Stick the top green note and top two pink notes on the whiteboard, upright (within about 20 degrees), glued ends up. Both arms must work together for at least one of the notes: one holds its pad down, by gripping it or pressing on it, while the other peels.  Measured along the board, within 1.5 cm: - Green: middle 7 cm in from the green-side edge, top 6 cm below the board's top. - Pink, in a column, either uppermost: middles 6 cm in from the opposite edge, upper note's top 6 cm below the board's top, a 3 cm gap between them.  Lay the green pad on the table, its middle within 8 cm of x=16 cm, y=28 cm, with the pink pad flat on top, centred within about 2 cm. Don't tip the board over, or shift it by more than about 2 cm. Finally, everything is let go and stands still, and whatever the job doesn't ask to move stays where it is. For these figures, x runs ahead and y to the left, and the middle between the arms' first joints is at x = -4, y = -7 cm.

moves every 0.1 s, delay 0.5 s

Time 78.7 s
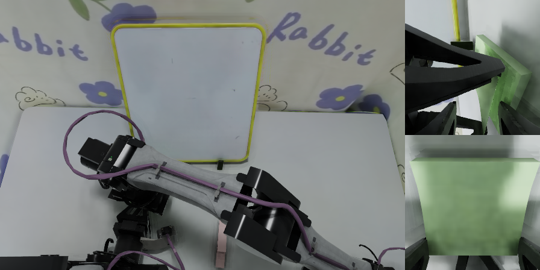C567 R464678280494599484595501470074 L463676281513535593495594465036

L498506498497502503500
L498506498497501503500
L498505498498501503500
L498505498498501503500
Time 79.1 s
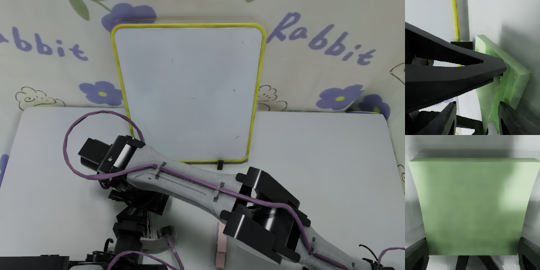C567 R464679280495599484595500470075 L463676281514535593496594465036

L499505498
L498504499
R500495500 L498504499
R500490500 L498503499
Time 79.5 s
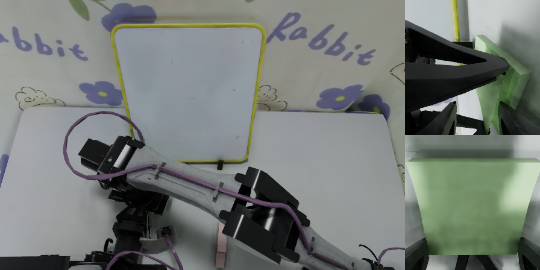C567 R464679280495599484595500470075 L463676281514535593495594465036

R500485500 L499501500498501502513
R500480500 L499499501498501502513
R500477499 L499499501497501502519
R501477498 L499500500496501502512
R501473498 L499499501495501502524
R501469498 L499498502495501502518
R502464502503499500500 L500489497495501502520
R505465506506498499500 L500482492496502501511
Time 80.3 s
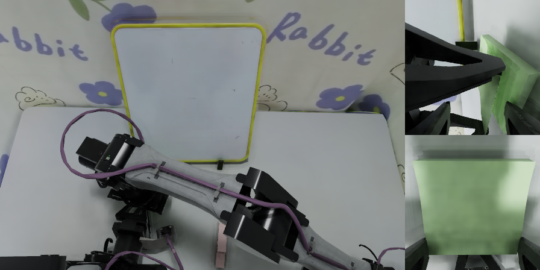C567 R464676280496599485595500470075 L463674282514533594495595468052

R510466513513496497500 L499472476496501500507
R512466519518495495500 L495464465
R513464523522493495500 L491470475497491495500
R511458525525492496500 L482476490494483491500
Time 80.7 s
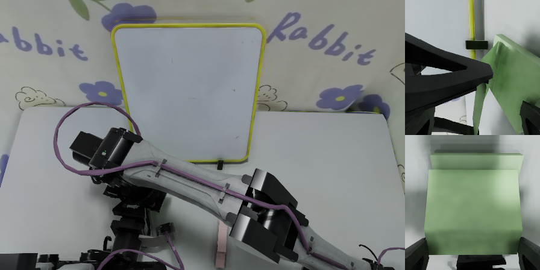C567 R463668281494599486595502470075 L463671283513533594497595468079

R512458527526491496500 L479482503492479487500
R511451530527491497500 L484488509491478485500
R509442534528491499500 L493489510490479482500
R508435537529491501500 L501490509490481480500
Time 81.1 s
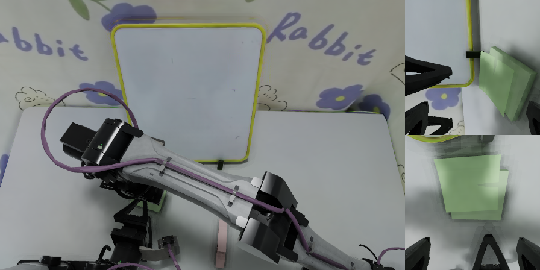C567 R464661286497600498596502472074 L467666274519540589495591460086

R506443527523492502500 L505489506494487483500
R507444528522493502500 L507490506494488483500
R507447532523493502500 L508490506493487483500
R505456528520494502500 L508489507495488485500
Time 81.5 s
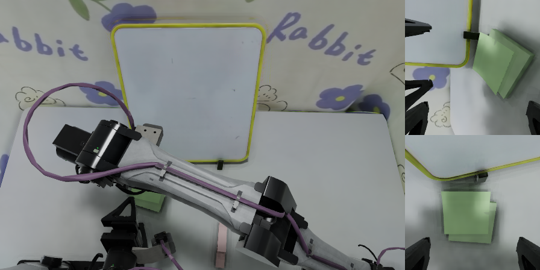C567 R468656295506597523598499480074 L461664273504551586513585449086

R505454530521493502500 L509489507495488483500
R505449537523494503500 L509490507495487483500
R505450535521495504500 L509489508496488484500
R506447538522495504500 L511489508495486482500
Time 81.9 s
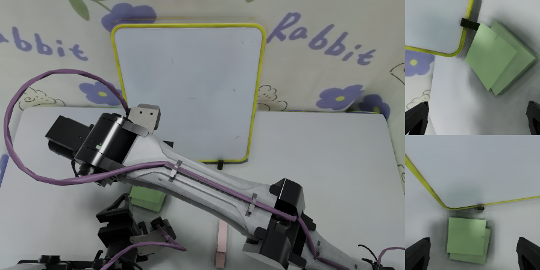C567 R470645303505590543599500487074 L460665275499561580531576443086

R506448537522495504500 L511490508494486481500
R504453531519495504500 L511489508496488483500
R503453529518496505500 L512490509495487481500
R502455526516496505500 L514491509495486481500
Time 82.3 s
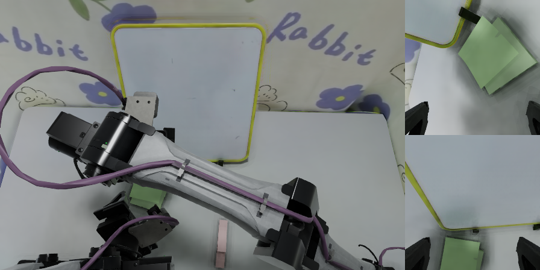C567 R472639310506582557600497494074 L459666275495568573545566440086

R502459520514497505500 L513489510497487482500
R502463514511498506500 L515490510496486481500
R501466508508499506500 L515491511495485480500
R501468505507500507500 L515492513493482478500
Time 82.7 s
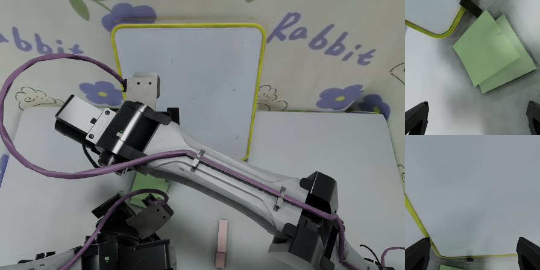C567 R474633319504573568600496498074 L459668276494576564558555441086

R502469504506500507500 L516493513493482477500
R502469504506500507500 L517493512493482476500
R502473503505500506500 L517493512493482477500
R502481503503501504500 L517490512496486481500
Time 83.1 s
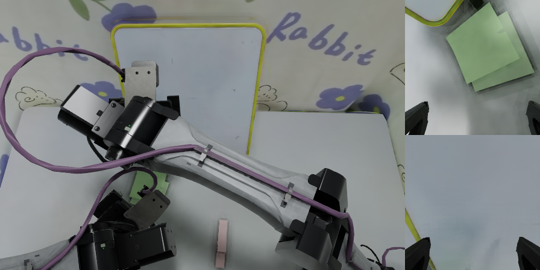C567 R474631323503569573600494501074 L458669276493582556570544444086

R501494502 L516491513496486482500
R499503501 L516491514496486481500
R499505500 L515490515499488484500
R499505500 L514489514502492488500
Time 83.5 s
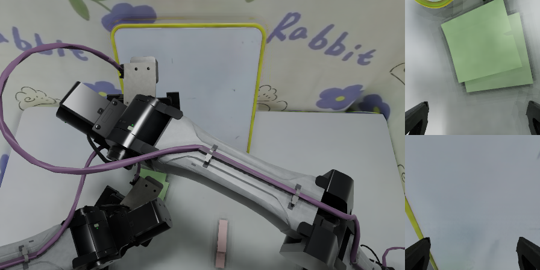C567 R474624323500565576600499501074 L459672277498591542587522456086

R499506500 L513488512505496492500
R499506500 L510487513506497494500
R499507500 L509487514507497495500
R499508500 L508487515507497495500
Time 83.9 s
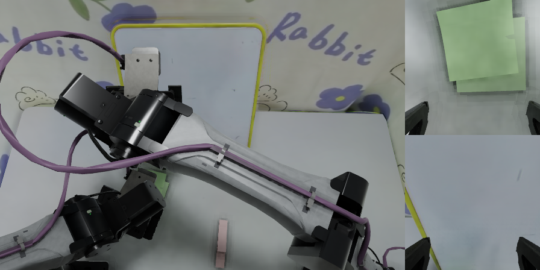C567 R474621324499564577600501500074 L459674277503594533594509466086

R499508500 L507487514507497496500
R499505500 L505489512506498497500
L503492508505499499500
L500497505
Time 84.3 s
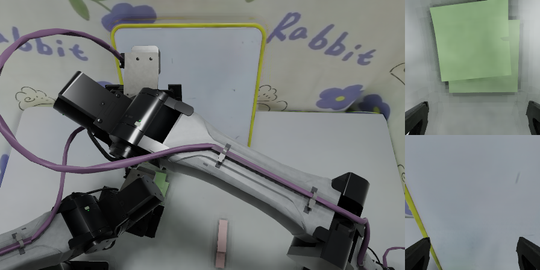C567 R474620324499564577600501500074 L461674277507595530595503468086

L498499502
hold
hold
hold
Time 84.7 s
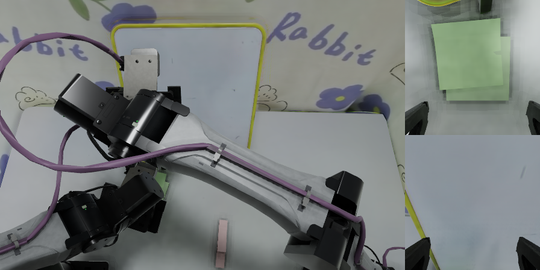C567 R474622324500565576600499500074 L463671280510593534595500470086

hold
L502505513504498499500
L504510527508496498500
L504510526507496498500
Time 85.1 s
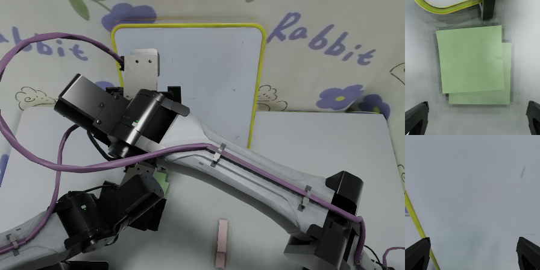C567 R474623324500565576600499500074 L463671281510593536596501471086

L503513526508497499500
L503513523508499499500
L501515521507499500500
L500517517505499500500
L500517513504500500500
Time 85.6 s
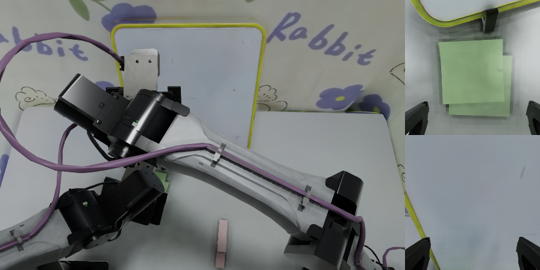C567 R474623324500565576600500500074 L464671285510591540597500475086

L500516510
L499516507
L499515505
L498516502
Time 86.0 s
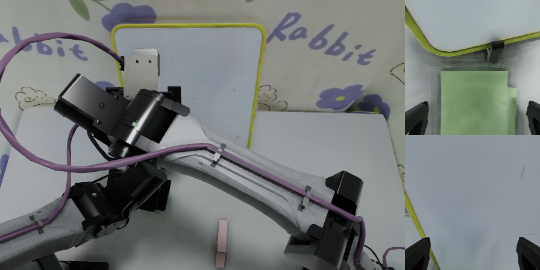C567 R474623324500565576600500500074 L465673293511587547598500478086

L497516501
L496516500
L495516499498501502500
L495514497498502502500
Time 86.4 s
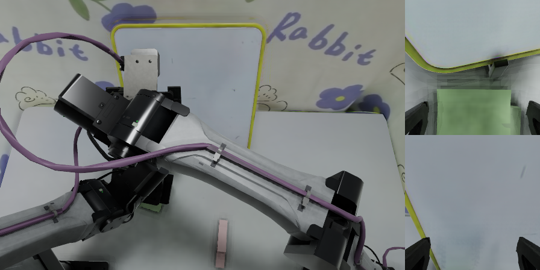C567 R474623324500565576600500500074 L466676297511586550598499479086

L496512496498502502500
L495511494498502502500
L495511494497502502500
L495511493497502502500
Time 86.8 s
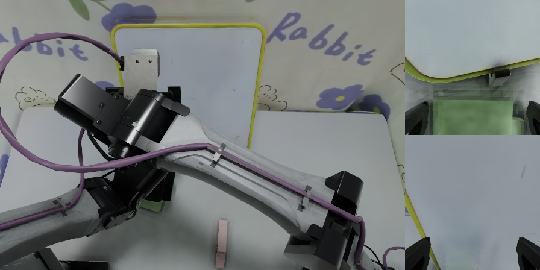C567 R474623324500565576600500500074 L467678299511585551598499479086

L495511493497501503500
L496510493497501502500
L498506496
L500503497
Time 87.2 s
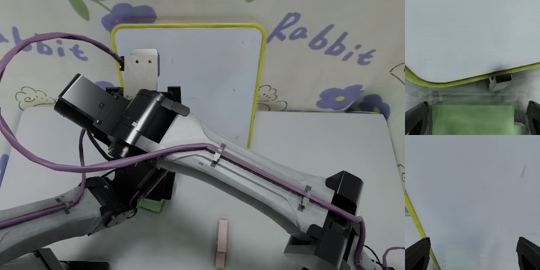C567 R474623324500565576600500500074 L467679300512585552598499479086

hold
hold
hold
R500500500500500500514 L500501499500500500495
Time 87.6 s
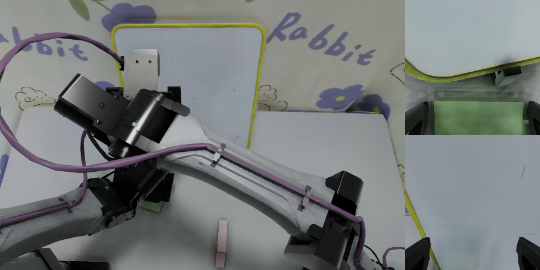C567 R474623324500565576600500500074 L465681298510586550598501479086

L500501499500500500495
R500500500500500500495 L500501499500500500495
R500500500500500500495 L499501499500500501495
R500500500500500500495 L499501499499500501495
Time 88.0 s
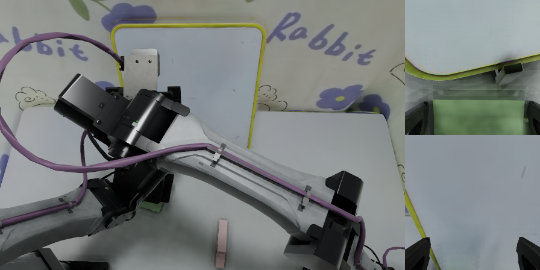C567 R474623324500565576600500500074 L466681298510586550598501478086

L499500499499500501495
R500500500500500500495 L499500499499500501495
L499500499499500501495
L499500499499500501495
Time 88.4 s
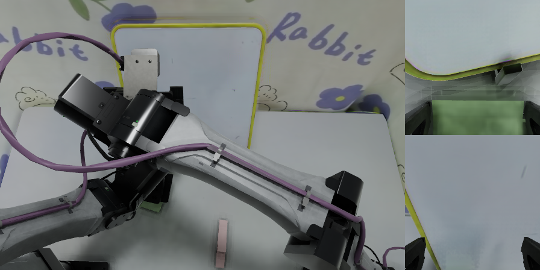C567 R474623324500565576600500500080 L466681298511586550598501478080

L499500500500500501495
L499500499499500501509
hold
R512498490499500500500 L499497500
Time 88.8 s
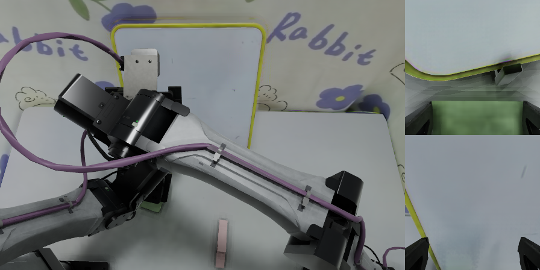C567 R474623324500565576600500500075 L466681298511586550598501478075

R523497480498499500500 L499495500
R525493478 L499494500500500500500
R526483478497500505495 L501493498
R527483481496501508495 L502493496501501499500
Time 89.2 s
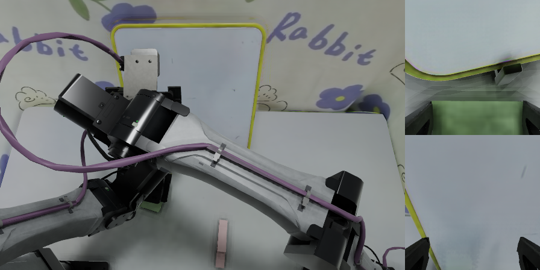C567 R474623324500565576600500500075 L466681298510586550598501478075

R534494478493502506495 L503492494502502498500
R527498482494501504495 L503492496502502498500
R527500482493501504495 L503493492503502498500
R529502481493501504495 L502495489503503497500
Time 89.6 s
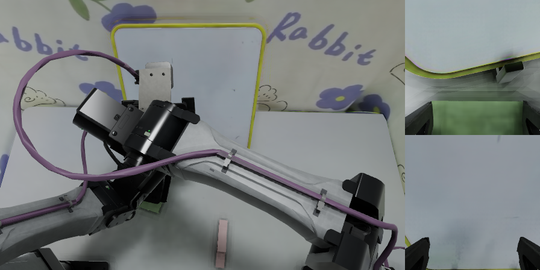C567 R482626319503568573600495500073 L465681298509587549598502478075

R536505476491502503495 L502496485503504497500
R528499481493502504495 L501496489502502498500
R524501478492502504495 L502497491502502498500
R523508473490502503495 L502497491502501498500
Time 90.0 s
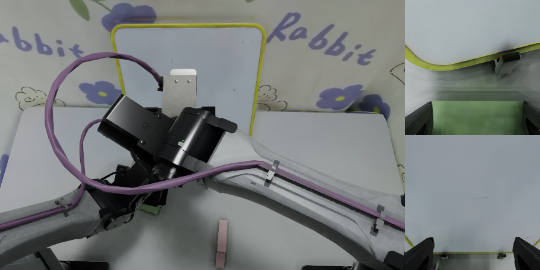C567 R491626314502572569600498499066 L465680296509587548597503477075

R528516466488502502495 L501497488502502497500
R523511472490501501495 L500497491502501497500
R517512470490501502495 L500497494503500498500
R511514466489501502495 L500498497503499498500
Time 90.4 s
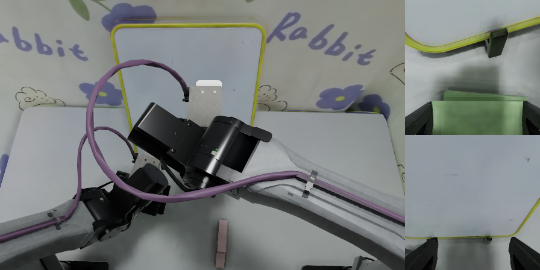C567 R501628307501578563600500498059 L466680291512587547596503472075

R512522459487501501495 L500498496503499498500
R508516465489501501495 L499498499503498497500
R505516464490501501495 L500497501503498497500
R502516463490501502495 L500497502503498497500
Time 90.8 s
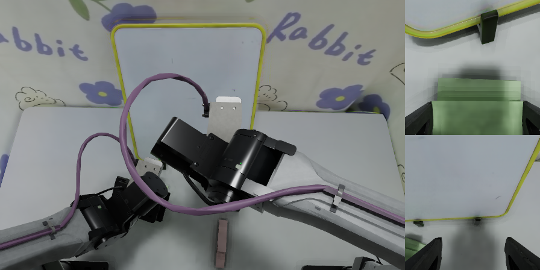C567 R507633300502584555600500496052 L465680288513587547595502469075

R502522458488501502495 L500497502503498498500
R501516466490501502495 L500497502503498498500
R500516467490502502500 L500497502503498498516
R499517465490502503500 L501497502502499498516
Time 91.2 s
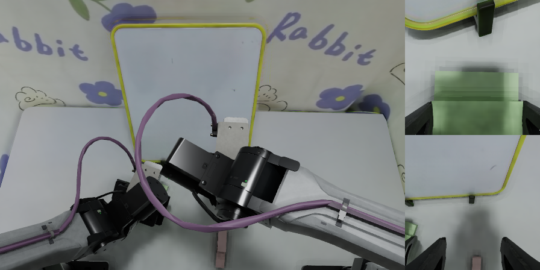C567 R510640291502589546600500494045 L465680286513587547595502468075

R500522458488502502500 L502497503502499498509
R501516466490501502500 L503496504502499498500
R499515466490502502500 L503496504
R499517465490502502500 L503497503
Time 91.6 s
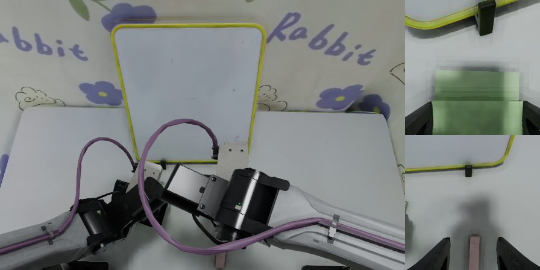C567 R510647281502593535600500493038 L465680286513587547595502469081

R499522459488502502500 L503498502
R501517467490501501500 L502498502
R500517468490502501500 L500499495497501500500
R499518468490502501500 L498499490494501501500
